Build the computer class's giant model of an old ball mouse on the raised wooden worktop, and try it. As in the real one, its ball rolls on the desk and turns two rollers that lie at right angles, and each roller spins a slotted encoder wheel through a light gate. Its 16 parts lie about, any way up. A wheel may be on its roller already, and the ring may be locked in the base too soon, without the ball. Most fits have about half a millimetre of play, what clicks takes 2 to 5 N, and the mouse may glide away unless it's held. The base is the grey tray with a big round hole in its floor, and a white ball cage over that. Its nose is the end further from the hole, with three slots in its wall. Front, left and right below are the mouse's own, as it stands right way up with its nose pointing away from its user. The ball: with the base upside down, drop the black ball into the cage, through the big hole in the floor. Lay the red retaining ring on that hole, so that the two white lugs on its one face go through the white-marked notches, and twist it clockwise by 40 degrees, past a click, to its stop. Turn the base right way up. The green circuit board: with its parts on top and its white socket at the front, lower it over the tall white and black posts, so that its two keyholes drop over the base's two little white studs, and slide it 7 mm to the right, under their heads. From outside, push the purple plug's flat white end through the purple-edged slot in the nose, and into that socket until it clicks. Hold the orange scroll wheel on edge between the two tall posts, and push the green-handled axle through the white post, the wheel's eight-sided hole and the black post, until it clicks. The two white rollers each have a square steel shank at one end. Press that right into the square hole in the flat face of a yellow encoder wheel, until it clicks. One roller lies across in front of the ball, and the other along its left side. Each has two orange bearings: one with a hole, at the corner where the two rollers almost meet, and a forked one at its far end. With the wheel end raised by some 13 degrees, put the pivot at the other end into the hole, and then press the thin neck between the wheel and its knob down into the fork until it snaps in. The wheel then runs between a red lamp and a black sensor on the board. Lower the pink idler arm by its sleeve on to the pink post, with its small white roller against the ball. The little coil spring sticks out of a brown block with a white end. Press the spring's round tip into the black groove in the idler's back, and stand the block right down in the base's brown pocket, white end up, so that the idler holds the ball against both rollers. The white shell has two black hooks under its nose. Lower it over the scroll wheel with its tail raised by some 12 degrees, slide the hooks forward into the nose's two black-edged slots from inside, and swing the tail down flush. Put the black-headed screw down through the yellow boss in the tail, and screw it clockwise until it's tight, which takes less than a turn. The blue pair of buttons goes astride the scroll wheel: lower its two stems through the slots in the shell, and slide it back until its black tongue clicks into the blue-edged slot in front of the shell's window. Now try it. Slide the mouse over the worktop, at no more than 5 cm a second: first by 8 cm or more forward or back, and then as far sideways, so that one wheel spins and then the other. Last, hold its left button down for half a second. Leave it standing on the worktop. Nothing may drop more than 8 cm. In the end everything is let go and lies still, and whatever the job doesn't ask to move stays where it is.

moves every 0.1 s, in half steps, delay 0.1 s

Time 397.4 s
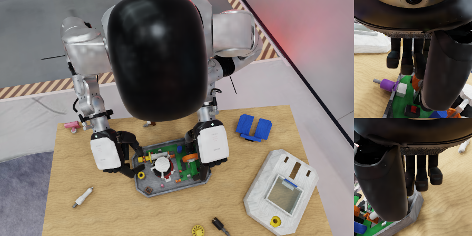C567 R469673289567574508507504400024e430608355 L509669286438576481478506597069e544618352

R484482500500500500505 L502500500500500500514
R471470494499498504505 L502476500500500500510
R461462487495496507500 L502452498498500500506
R455470476489490519500 L488440488494506501506
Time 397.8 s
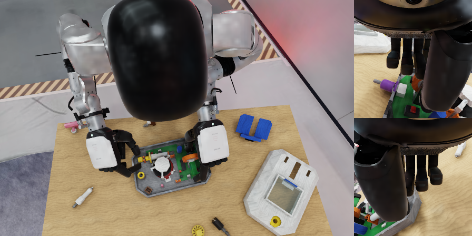C567 R465671289566575508507505400024e428606356 L509667286438576481478505597077e545618351

R452484469484484530500 L475442478487514504505e501504490
R452496465483480536505 L458450470483524506505e505500495
R448500465483478538505 L449450459477532505505
R461500472486486526505 L461464464481526503505
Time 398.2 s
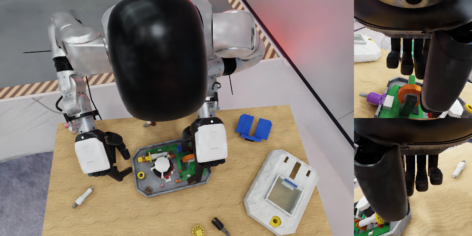C567 R459668285553584508517499401025e425604354 L504658283433573483487511598077e546619349

R459500472486484528506 L458466468481526503505
R456500470484482530506 L450464467479530505505
R463500475486486524505 L461472474483524504505e508500487
R459500472484486526505 L461474478483524504500e508500487
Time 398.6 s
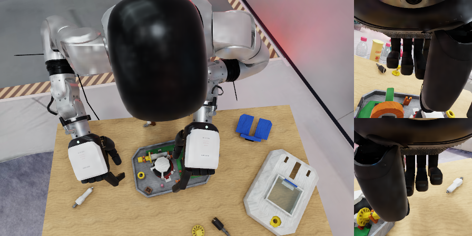C567 R453668281539592506527495404026e422604351 L496652277429569486503523597077e548620343

R454498467482484530505 L454466471479528503500
R445500460479478537506 L440460467473538502500
R443500458478478539506 L441462472474538500500
R444500456478476539506 L447466474474536498495
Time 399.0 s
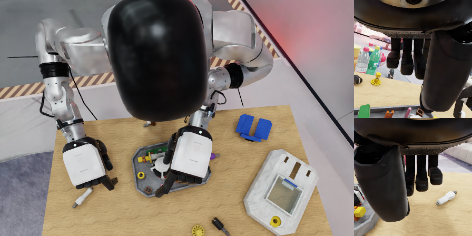C567 R447668276523597501539492408027e419603348 L487647273426566491520535592077e550620339

R441500457479476537505 L449466477474536498495
R439502457479478537505 L454470479474536496494
R440502455477478537505 L456472480475536494495
R438502453476478539505 L462476481473536492492e510492459
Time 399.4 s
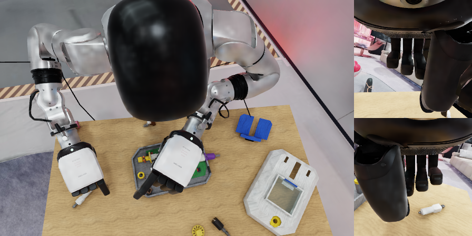C567 R440670271503600492554492416028e416603344 L478642270426567499540547579076e553619330

R438502455476478539505 L469480479473534490494e510488459
R438504455476478539500 L481486477472534486491
R438504455476478539500 L489490474472532482493
R438506455476478539500 L504500472475528478489
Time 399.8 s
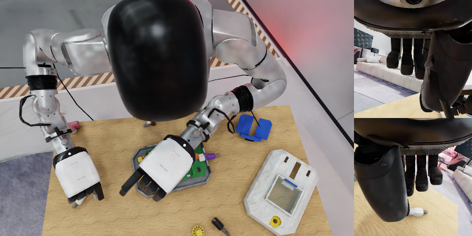C567 R432671265485597479567495426028e415604340 L472641268431573504560553560064e555616322

R438506455476478539500 L514504470475524476493
R452502467482488528500 L534512460474518472488
R467496479490496515500 L547516452474514470491
R480492485493500505500 L560520446474508468491
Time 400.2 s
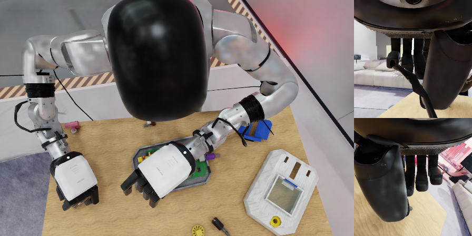C567 R425674261472590468576501435028e414606336 L475644265445583504577549541047e558611316

R484490486495502503500 L566522445476502468495
R484490486495502505500 L558514449479498475500
R486488484495502505500 L560512448481496477500
R488488486495502503500 L565512442479492477500
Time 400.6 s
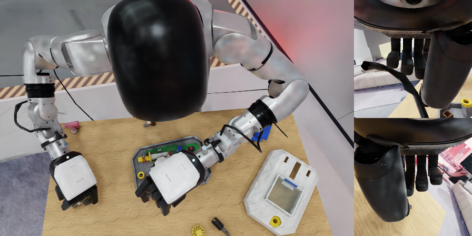C567 R425674260471590467576501435028e414606336 L485651260461592497586538533040e560607314

R491492489 L565510442479492477500
R495494493 L567510441475490476500
R496498497 L572510435473488474500
L565506438475486478500
